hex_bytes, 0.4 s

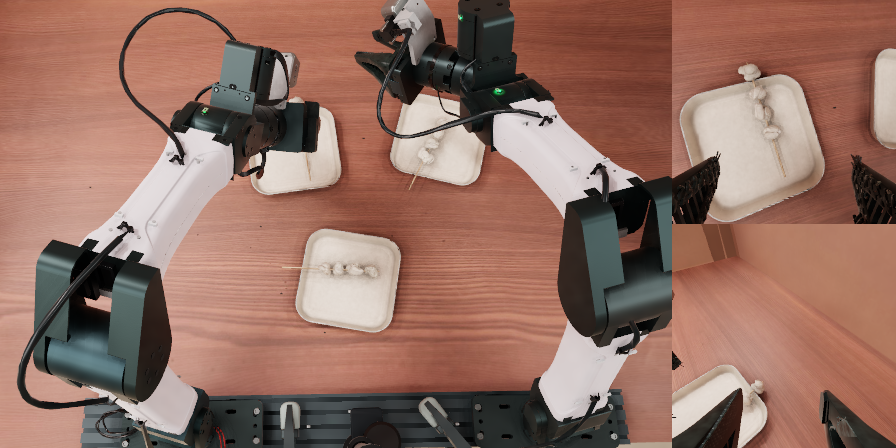R 37 686 482, -78 35 52, 56 1 83, 45. L -82 758 405, 28 83 48, 96 -20 -20, 80. Camera 894, -2 95 31, 100 2 0

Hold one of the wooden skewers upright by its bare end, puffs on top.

7FE7FE8007FB7FD8048537BF89A7E09C85726A1200
